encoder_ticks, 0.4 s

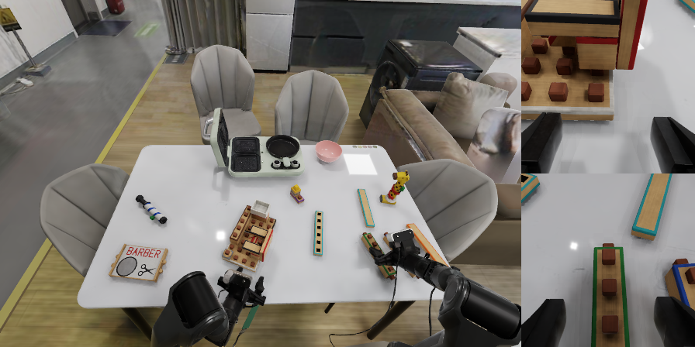R joints -38 93 -33 -89 -36 51, 333 -376 68, 72 19 -67, 24 -97 -1, 59. L joints -60 110 -14 -32 -65 -2, 259 85 29, 81 -37 -45, -41 -91 1, 59. Camera -74 79 875, 69 -4 -73, -3 -100 2
1620,3102,1669,1038,1636,2629,59,1371,3298,1883,1687,1312,2026,59

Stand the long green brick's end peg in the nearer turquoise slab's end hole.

1673,3179,1643,1159,1660,2532,60,1371,3298,1882,1687,1303,2027,59
